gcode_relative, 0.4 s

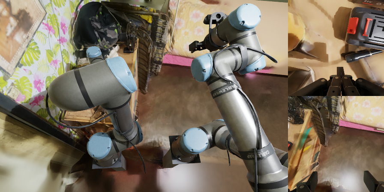R 375 -276 429, 48 2 -88, 3 -100 -1, 87. L 433 266 56, -5 1 -100, -15 -99 0, 0. Camera -169 31 988, 48 -3 -87, -5 -100 1

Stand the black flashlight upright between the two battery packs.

T2 G91 G1 X1.7 Y-3.0 Z-1.5 A-4.5 B-5.2 C-14.7 S32.0
